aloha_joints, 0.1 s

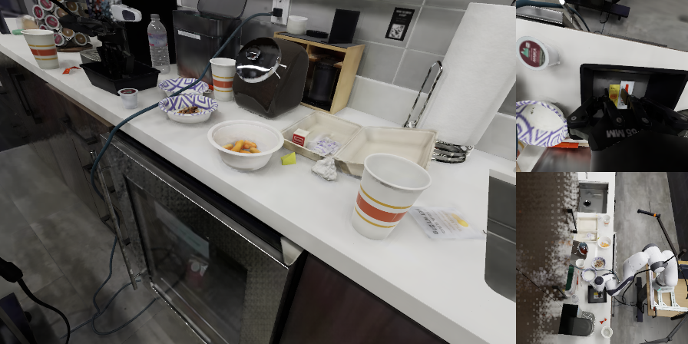R joints -4 24 20 -115 -12 139 13, 584 159 25, 0 0 -100, -17 99 0, 35. Camera 207 -687 304, 66 48 -58, 64 -76 10
[-0.077, 0.421, 0.352, -2.009, -0.217, 2.418, 0.225, 0.40]

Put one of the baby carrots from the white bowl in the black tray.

[-0.076, 0.425, 0.354, -2.005, -0.218, 2.417, 0.229, 0.39]
